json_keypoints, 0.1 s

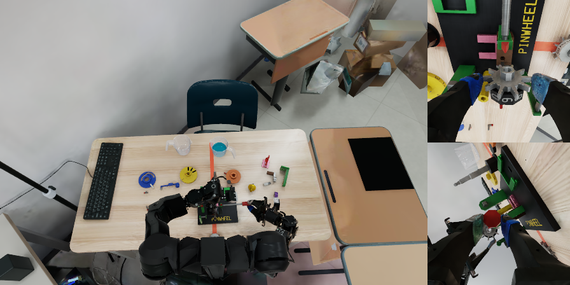R 250 -161 89, 58 74 -35, -50 -2 -87, 18. L 243 -3 115, 0 1 -100, -100 -5 0, 56. Camera -87 -10 1242, 50 0 -87, -3 -100 -2
{"right": {"points": [180.3, -249.2, 130.5, 259.4, -160.4, 105.4, 240.4, -161.0, 72.3]}, "left": {"points": [243.0, -3.7, 234.7, 205.0, -4.8, 114.7, 280.9, -1.1, 114.7]}}

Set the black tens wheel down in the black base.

{"right": {"points": [180.4, -249.1, 130.5, 255.9, -160.4, 99.2, 243.9, -160.7, 78.4]}, "left": {"points": [245.9, 2.9, 265.4, 216.7, -3.2, 144.9, 279.4, 1.0, 146.0]}}
